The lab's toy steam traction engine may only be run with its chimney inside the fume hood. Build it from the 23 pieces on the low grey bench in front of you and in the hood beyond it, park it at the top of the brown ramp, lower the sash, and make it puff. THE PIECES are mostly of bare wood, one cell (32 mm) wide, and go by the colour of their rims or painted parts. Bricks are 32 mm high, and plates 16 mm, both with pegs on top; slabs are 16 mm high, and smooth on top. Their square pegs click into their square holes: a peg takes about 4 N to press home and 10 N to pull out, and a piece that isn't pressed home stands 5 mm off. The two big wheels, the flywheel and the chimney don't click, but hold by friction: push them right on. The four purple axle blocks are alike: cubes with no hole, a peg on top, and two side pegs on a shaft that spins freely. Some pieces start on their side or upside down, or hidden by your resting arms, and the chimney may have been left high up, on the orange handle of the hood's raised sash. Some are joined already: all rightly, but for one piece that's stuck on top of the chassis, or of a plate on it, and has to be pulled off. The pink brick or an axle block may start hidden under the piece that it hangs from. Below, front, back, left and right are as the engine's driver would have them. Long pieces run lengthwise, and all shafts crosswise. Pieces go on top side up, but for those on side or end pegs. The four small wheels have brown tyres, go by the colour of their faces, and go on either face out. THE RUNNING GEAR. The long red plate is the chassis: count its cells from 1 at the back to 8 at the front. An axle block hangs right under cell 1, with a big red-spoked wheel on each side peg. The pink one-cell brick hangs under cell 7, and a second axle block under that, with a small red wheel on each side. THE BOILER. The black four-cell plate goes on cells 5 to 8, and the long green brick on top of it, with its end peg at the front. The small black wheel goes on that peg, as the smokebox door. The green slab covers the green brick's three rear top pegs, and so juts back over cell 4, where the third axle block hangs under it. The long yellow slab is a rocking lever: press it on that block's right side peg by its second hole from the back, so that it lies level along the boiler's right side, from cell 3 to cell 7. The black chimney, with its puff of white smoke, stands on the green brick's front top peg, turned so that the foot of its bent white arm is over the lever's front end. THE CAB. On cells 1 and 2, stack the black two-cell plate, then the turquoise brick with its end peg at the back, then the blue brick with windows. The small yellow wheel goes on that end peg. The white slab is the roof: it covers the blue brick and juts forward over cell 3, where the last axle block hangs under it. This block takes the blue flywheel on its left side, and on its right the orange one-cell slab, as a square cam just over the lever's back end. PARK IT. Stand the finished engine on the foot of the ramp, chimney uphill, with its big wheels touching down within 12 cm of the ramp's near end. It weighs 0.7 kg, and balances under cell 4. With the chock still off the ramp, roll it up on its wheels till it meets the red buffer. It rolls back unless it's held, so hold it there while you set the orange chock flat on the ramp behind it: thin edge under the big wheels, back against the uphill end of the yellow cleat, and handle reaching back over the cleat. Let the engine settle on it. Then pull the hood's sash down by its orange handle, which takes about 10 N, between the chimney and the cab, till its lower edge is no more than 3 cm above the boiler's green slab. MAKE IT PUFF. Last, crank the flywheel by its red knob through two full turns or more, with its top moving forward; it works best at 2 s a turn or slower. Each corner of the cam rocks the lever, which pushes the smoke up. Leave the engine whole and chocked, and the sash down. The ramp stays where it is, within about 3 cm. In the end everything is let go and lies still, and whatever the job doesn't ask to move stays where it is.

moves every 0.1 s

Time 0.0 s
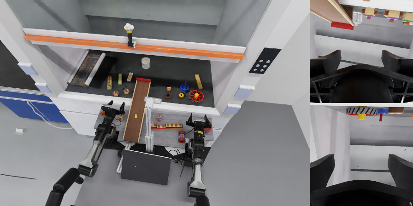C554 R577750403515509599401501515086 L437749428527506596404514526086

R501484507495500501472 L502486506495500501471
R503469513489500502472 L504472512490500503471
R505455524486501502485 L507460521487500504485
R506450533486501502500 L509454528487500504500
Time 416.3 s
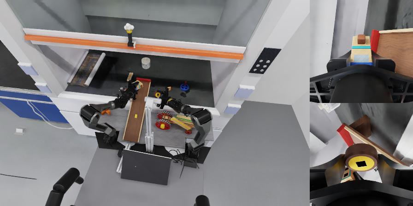C554 R506752448438532572477580445051 L473739461548517586512596475031

R474458477519486508490 L520489489507506499490
R472456470520484508490 L522492486506507500490
R475457472519486509490 L519490488507506499490
R475457470519486509490 L516488489507505498490
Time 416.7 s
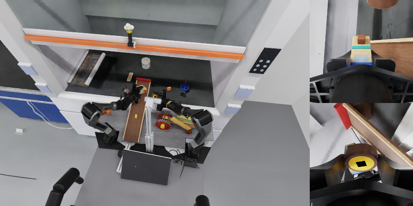C554 R501749441429525566484586451051 L480746456555523580503595470031

R477458470519486510490 L514486491507505498490
R479459471518487510490 L513484492507504497490
R484462479515490510490 L509479497508502496490
R486465492511493510490 L505475500509501495490
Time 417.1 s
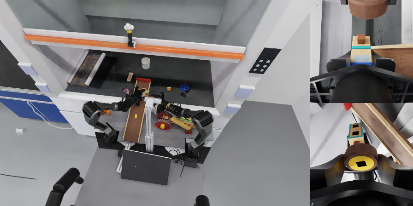C554 R497746435423518561488590458051 L484750453558527577499595468031

R486468501509496510490 L502472503509500494490
R486470505508497510490 L501471503509499493490
R486471506508497510490 L501471503509499493490
R488471504507497510490 L501471503509499493490
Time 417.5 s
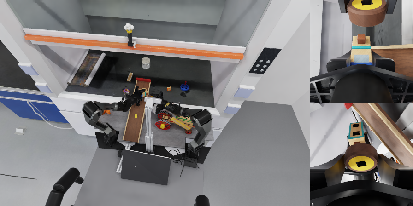C554 R495746437422518560489590459051 L484749453558526577500595469031

R488470503507497510490 L501474503509499494490
R488470504507497510490 L501478502507499495490
R487470505507497510490 L501484502505500497490
R487471505507497510490 L500490501
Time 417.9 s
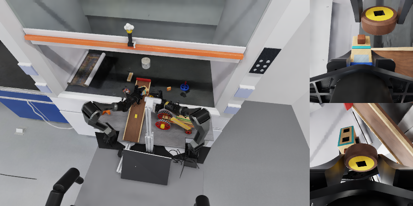C554 R494747439422518560489590459051 L484744453559519579504597475031

R489470502507497510490 L500496501
R490469499507497510490
R491468498507497510490
R491468498507497510490
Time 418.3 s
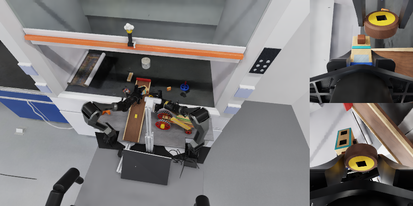C554 R493747440422518560489590459051 L484743453559518579504597475031

R492468498507497510490
R492469497507497510490
R493473497506498509490
R495480497504498507490
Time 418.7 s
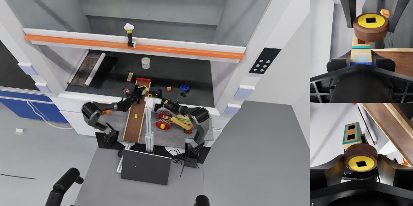C554 R491742439420511559485591462051 L484743453559518579504597476031

R498486498503499505490
R500491499502500503490
R501495500
R501497501
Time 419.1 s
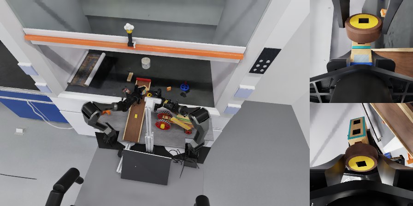C554 R491740439419507559482591463051 L484743453559517579504597476031

hold
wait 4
R498496499
R496492498
R497494499
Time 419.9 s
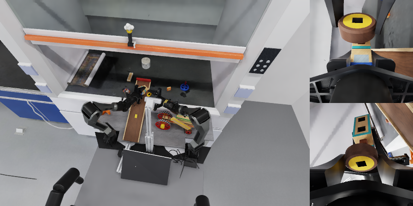C554 R490737439419506559481592465051 L484743453559517579504597476031

hold
R500504502
R501506503
R501507504
R501508505
R501508505
R501509506
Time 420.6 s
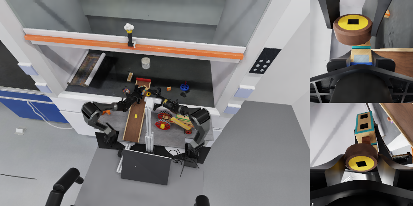C554 R489736439419505558481592466051 L484743453559517579504597476031

R501509505
R502509505
R502508504
R502508504
R501508504
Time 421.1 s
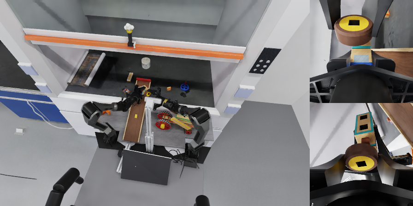C554 R489737439419506558481592465051 L484743453559518579504597475031

R502508504
R501506503
R501503501
hold
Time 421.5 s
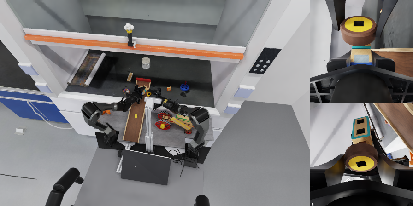C554 R490739440420507559482592464051 L484743453559518579504597475031

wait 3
R500502500500501501490
R500503501
R500504502
R500504501
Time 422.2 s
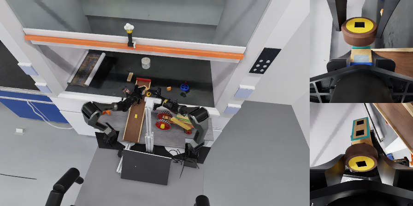C554 R490739441420506559481591464051 L484743453559518579504597475031

R500503501
R500502501
R500502502
R500501502
